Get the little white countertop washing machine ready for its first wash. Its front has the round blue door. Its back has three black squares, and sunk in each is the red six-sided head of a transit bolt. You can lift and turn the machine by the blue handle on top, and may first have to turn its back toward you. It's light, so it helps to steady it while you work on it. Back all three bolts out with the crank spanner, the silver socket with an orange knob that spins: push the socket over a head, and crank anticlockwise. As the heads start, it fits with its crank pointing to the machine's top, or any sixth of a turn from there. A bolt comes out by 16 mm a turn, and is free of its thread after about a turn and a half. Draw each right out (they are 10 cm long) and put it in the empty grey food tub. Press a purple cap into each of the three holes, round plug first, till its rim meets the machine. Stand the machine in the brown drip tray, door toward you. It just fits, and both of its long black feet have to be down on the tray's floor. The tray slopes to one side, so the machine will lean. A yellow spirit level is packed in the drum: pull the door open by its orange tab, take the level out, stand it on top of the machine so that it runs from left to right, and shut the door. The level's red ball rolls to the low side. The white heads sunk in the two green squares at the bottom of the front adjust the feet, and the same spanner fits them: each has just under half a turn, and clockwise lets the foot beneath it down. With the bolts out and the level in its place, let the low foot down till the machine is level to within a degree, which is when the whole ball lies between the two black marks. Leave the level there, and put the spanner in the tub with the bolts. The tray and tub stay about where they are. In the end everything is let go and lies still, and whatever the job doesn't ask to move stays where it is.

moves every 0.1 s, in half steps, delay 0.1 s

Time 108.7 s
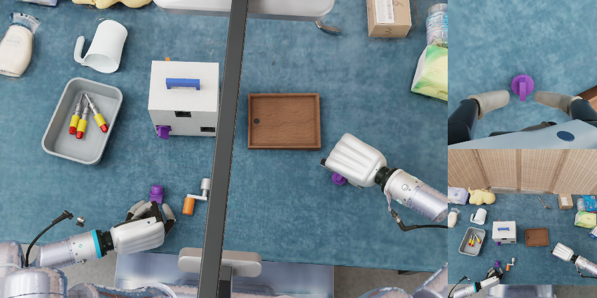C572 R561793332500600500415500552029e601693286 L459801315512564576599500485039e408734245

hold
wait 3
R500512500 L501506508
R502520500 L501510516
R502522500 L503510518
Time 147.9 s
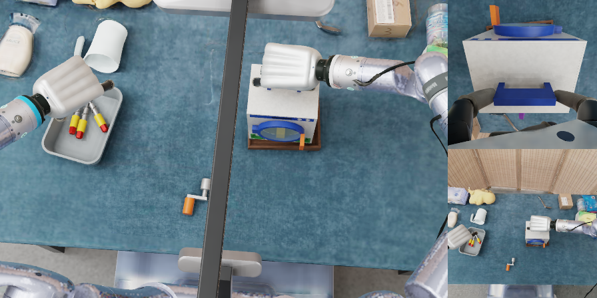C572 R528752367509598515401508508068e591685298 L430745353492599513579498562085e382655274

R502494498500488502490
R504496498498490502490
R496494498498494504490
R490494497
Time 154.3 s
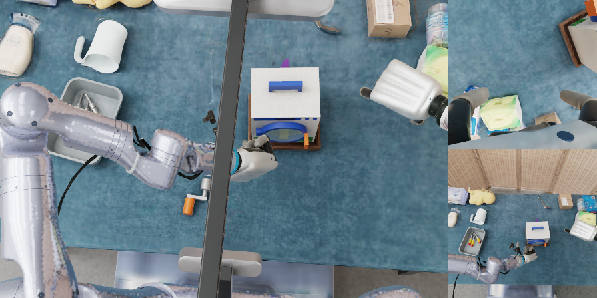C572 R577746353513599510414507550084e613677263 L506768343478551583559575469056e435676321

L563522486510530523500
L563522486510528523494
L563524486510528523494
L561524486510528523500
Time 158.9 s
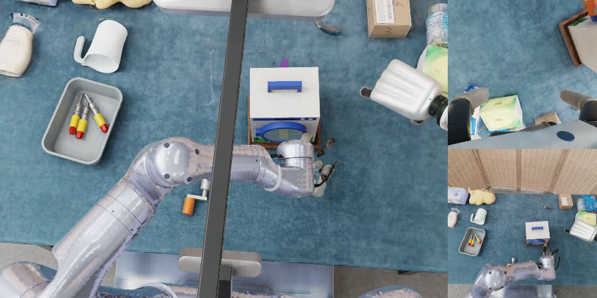C572 R577746353513599510414507551085e613677263 L540780345514531594503595469030e478688308

hold
L497500492500508500490
L495500484500516500490
L490500475500528500490
L490500469502536500490
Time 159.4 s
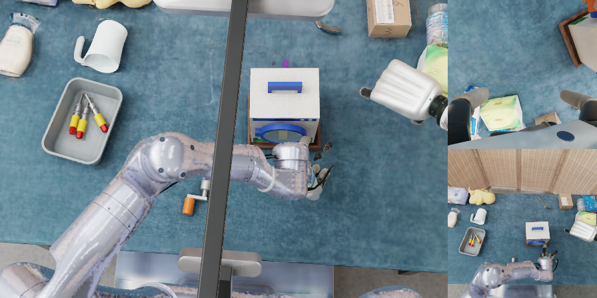C572 R577746353513599510414507551085e613677263 L539780342525530592499595469030e474687311

L486500467502538498490
L484500469502540498490
L480500471504538500490
L478500473504538500490
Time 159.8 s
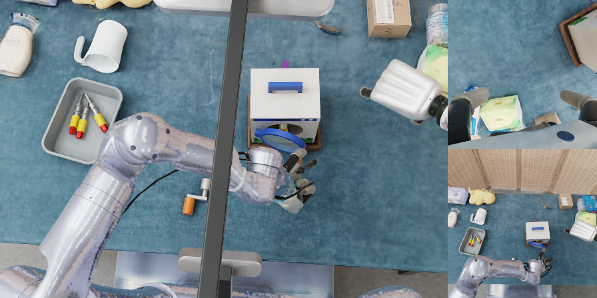C572 R577746353513599510414507551085e613677263 L536781335550528582490596473030e465685316

L474500476502538500490e445500522
L472500478502538498490e443504520
L471500480502538498490
L469502482504536500490
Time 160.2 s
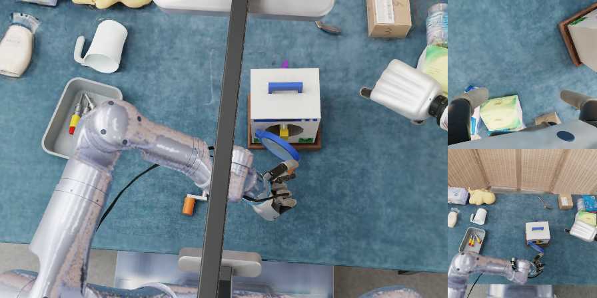C572 R577746353513599510414507551085e613677263 L531781330572527564483596478030e455684320

L469502486504534500490
L467500486502536500490
L463500490502536498490
L463502492502536498490
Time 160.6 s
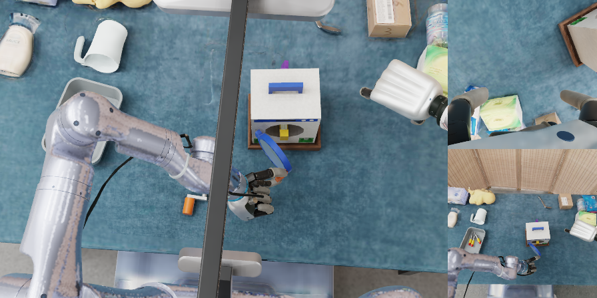C572 R577746353513599510414507551085e613677263 L525781326588525541479597486030e445683322

L462502499502534500490
L462502501502532500490
L462502503502532500490
L460502505502534500490
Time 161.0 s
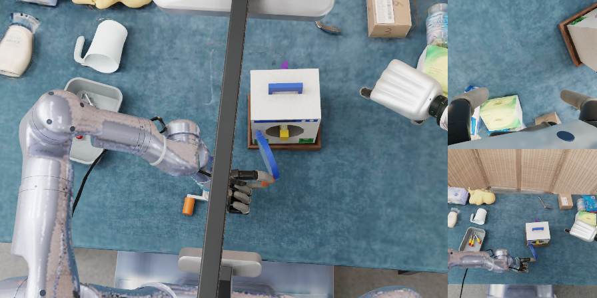C572 R577746353513599510414507551085e613677263 L517782324596524515477597495030e436685322

L460502509502534500490e460522495
L461502513502534500490
L463502514502532500490
L465502514502532500490
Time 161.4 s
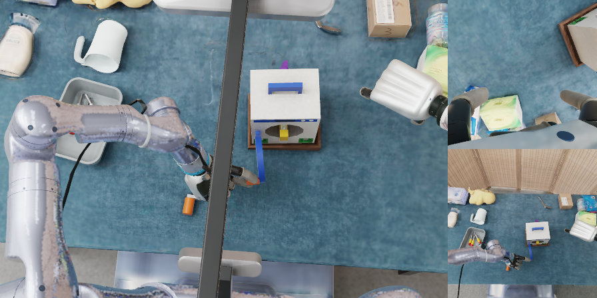C572 R577746353513599510414507551085e613677263 L509782325596523488477597504030e430689321

L467502516502534500490
L471502516502532502490
L483502513502518502490
L485502511502514500490
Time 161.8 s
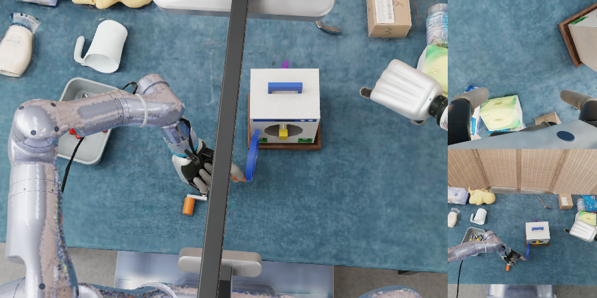C572 R577746353513599510414507551085e613677263 L504783327591524467478597510030e430691320

L483502511502518500490
L485502513502516500490
L489502511500514500490
L493500509500510500490
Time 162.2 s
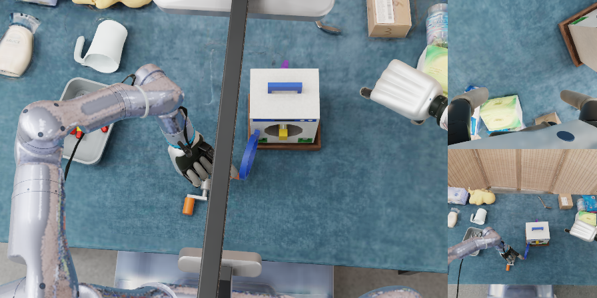C572 R577746353513599510414506551085e613677263 L501783329586524456481597514030e432692320

L493500509502508502490
L489502511502512502490
L489502513502512500490
L495502508
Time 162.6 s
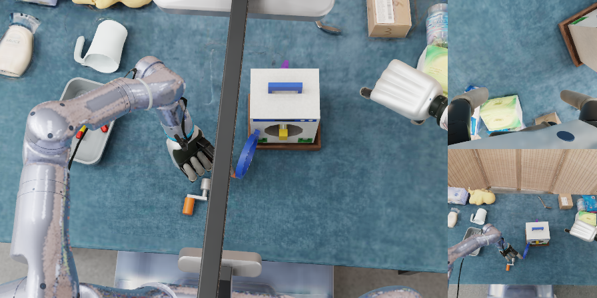C572 R577746353513599510414506551085e613677263 L499783330583524449482597516030e434693320

L498500504
L498500504
L498500504
L498500504
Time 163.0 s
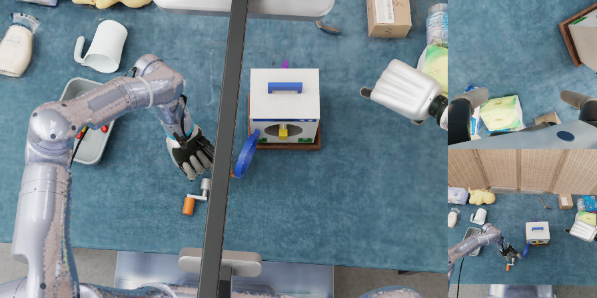C572 R577746353513599510414506551085e614678262 L499783330582524449482597516030e434694320

L498500504
L498500504
L498500504
L498500504
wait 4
R485510489508492495496
R470520476514486493500
R454530465516480493492
R448532465517478491492
R460524475512486493500
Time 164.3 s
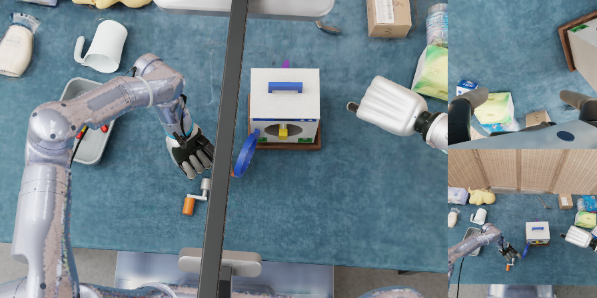C572 R569751347518595524408508539080e614682258 L499783331583524449482597516030e434694320

R460524479514486493488
R451530481519480491488
R457526481512484495500
R457528487512486495491
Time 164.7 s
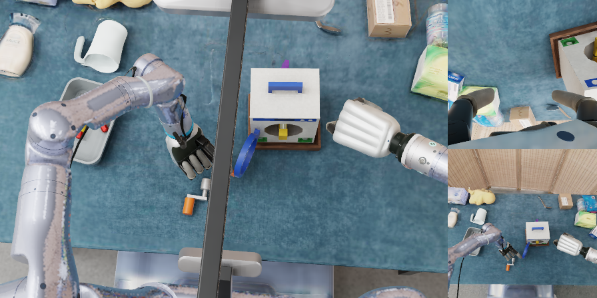C572 R560756343519591536405509529068e614689255 L499783331583524449482597516030e434694320

R449536493519480491490
R455528491512484495500
R456530495512484493491
R446538502517478489491
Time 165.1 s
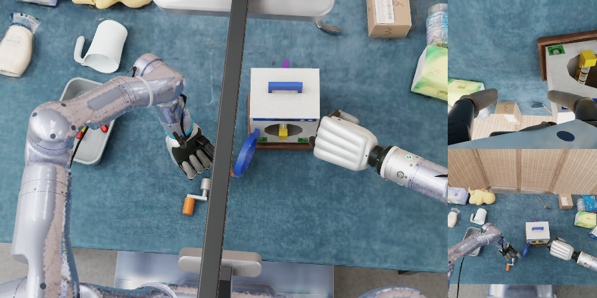C572 R553762343520585549403513519053e612696255 L499783331583524449482597516030e434694320

R454532499512484493500
R458532505512484493487e483544511
R453542509517480489486
R456532505514484493495
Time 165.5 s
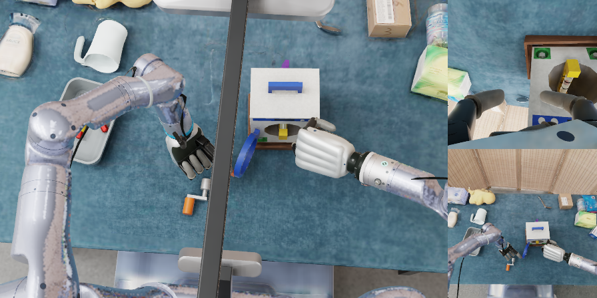C572 R543769344519577561402519507035e609704258 L499783331583524449482597516030e434694320

R458532503512486495495
R458534509513484491494
R456536503511484491500
R472520502508490495500
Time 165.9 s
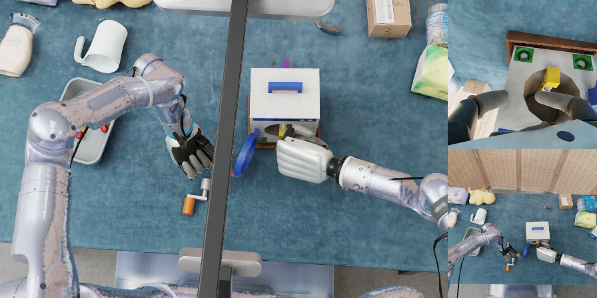C572 R536776345516570570403524499031e605711262 L499783331583524449482597516030e434694320

R478516501506492498500
R478516505508490497500
R476516504506490498500
R480512503504494498500
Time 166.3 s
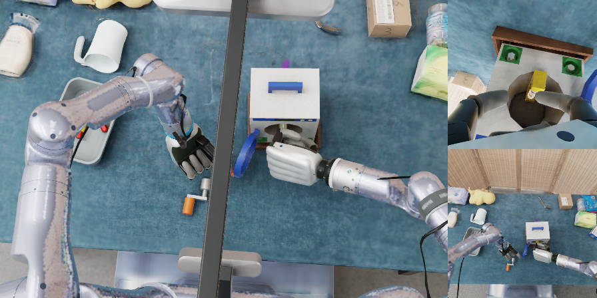C572 R532779346514566574404526494031e602715264 L499783331583524449482597516030e434694320

R484508501504494498500
R486510501504494498500
R486510501504494498500
R484510501504494498500
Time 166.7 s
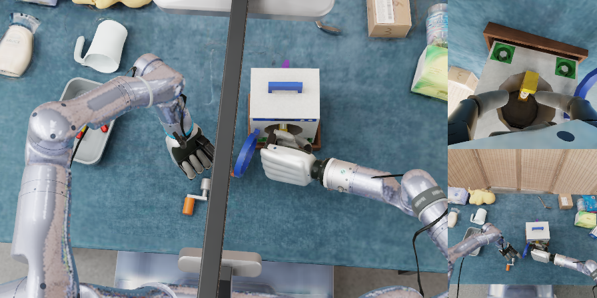C572 R530780347512564576404528492031e600716266 L499783331583524449482597516030e434694320

R488508501
R492506499
R496504498
R496502498
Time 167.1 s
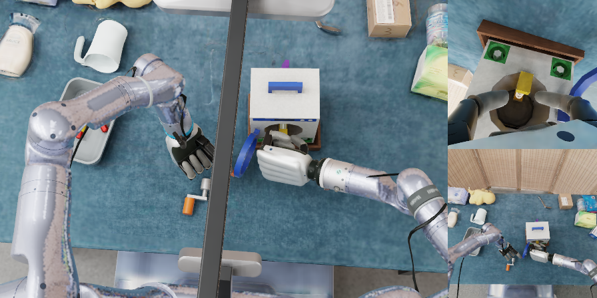C572 R528781347512563577405529491031e599717267 L499783331583524449482597516030e434694320

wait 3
R498508506
R501512514
R503510518
R501506514
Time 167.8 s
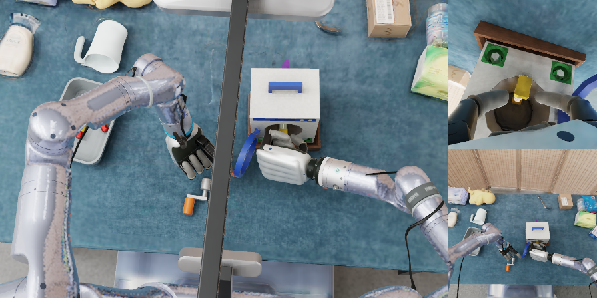C572 R528784349511563577405529490031e597718268 L499783331583524449482597516030e434694320

R501506512
R499508512
R501508514
R501504510
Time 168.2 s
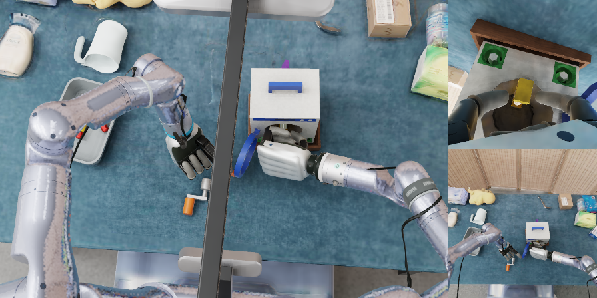C572 R529786351511563577405529490030e596719270 L499783331583524449482597516030e434694320

R500500506502502500472
R498498502502502500472
R500500502500500500487
R500502500500500500487
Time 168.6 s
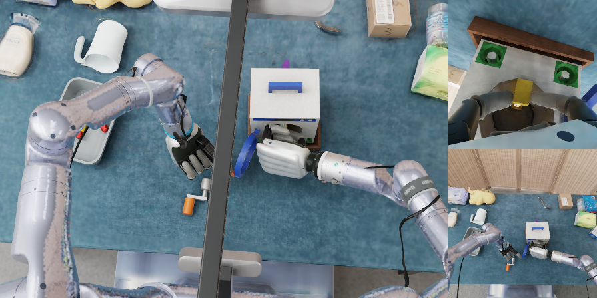C572 R529786352512562577405530491018e595720270 L499783331583524449482597516030e434694320

R500500500500500500487
hold
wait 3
R499494478
R497488456
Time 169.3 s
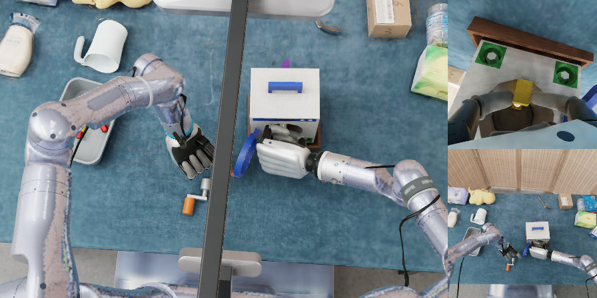C572 R528785351512562577405529491018e596720268 L499783331583524449482597516030e434694320

R498490436
R501492432
R500494440
R500494442
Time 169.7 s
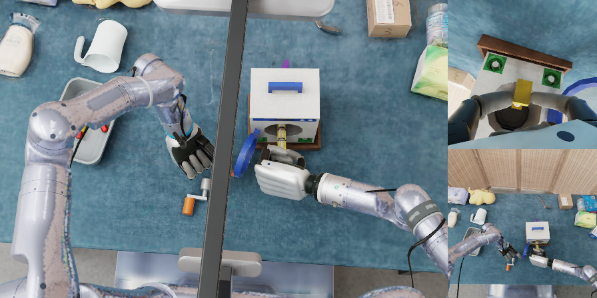C572 R527783338511562577405529490018e601718258 L499783331583524449482597516030e434694320

R502492434
R500494438
R533470456503514508490
R566442466505526518490
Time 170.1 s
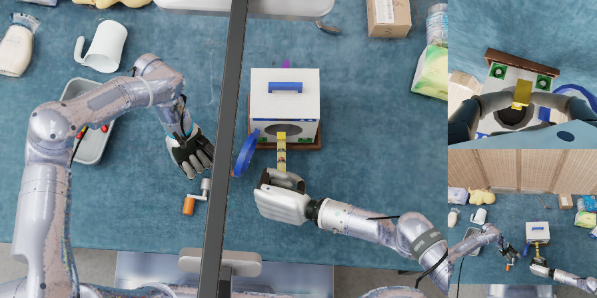C572 R529780326512562578404527493018e603715246 L499783331583524449482597516030e434694320

R578436495503536514490
R571440519499540508490
R559446546500540502490
R548454557500540498490
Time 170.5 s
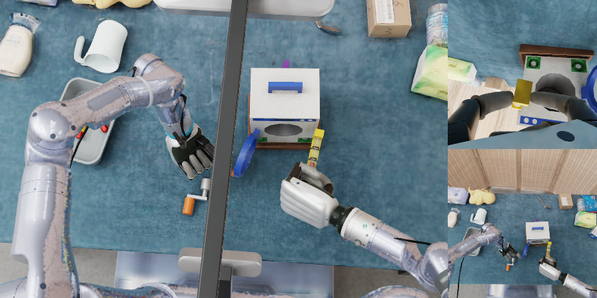C572 R543768328528563572404520520018e604711235 L499783331583524449482597516030e434694320

R530456564500540498490
R518458567500538498490
R509456568498538498490
R500456566498538498490
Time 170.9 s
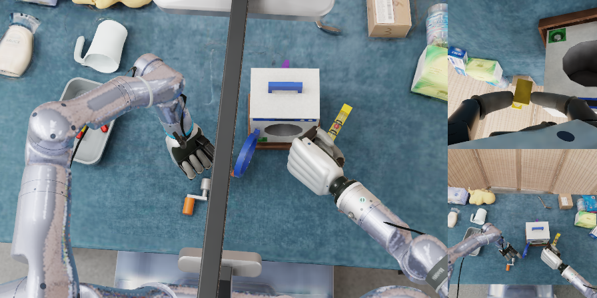C572 R547759342547565560414521546018e607706249 L499783331583524449482597516030e434694320

R492454563496538498490e487466667
R488454561494540498490e461472669
R486450559492538497490
R479454551490538499490
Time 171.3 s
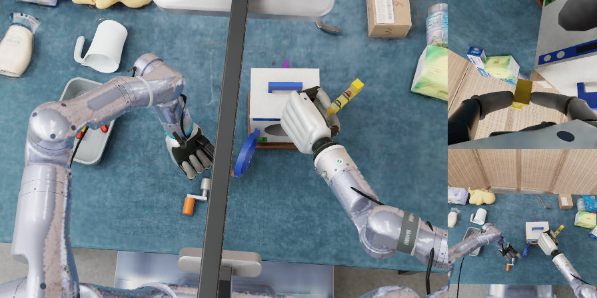C572 R545749355563566541430524567018e601700279 L499783331583524449482597516030e434694320

R473458544490536497490
R468466536490538495490
R462480525493538492490
R455492515495536490490
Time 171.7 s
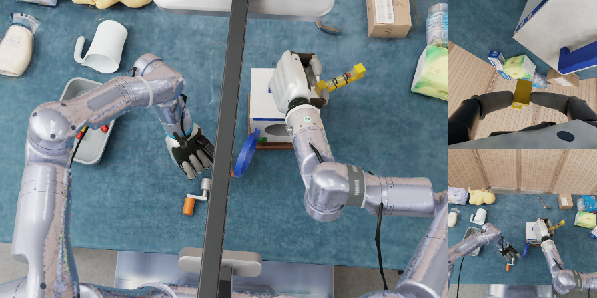C572 R540742363574565519452531582018e580699301 L499783331583524449482597516030e434694320

R446514498499536490490
R439526490505536490490
R439534482507528489490e364520507
R449530479509520491490e393514495
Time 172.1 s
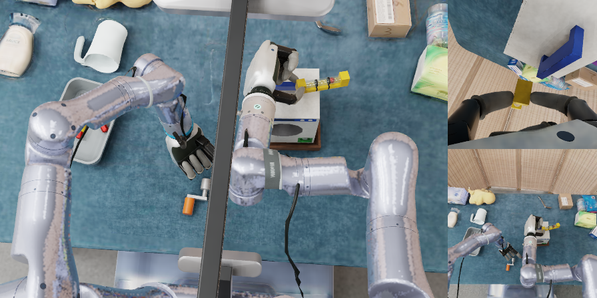C572 R529746362580561501476530592018e553703308 L499783331583524449482597516030e434694320

R461524483510516493490
R469520486508514495490
R483510491502506496490
R489512493502502498490e478492497
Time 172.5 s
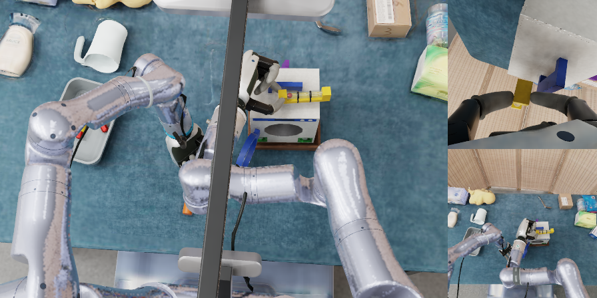C572 R523750360582557497485527595018e538705306 L499783331583524449482597516030e434694320

R492516495502504500490e478490499
R494514496502504498490
R492514497
R492516497500502498490
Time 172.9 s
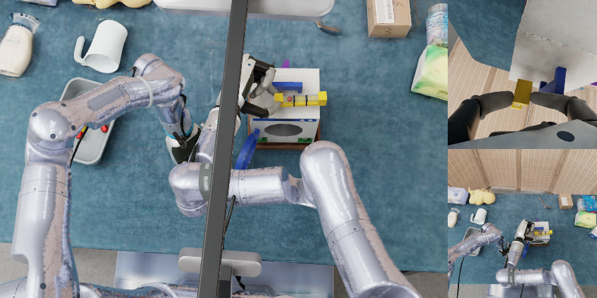C572 R522752359582557495489524596018e534704305 L499783331583524449482597516030e434694320

R490520495
R487526493498500502490e480492497
R487526493e482488499
R489524493494498500490
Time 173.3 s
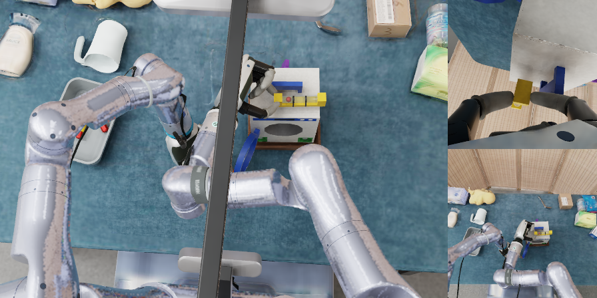C572 R522752359583556496491521597018e532704305 L499783331583524449482597516030e434694320

R489524493492498503490
R489524493492496503490
R489524493492496505490
R489524493492496505490
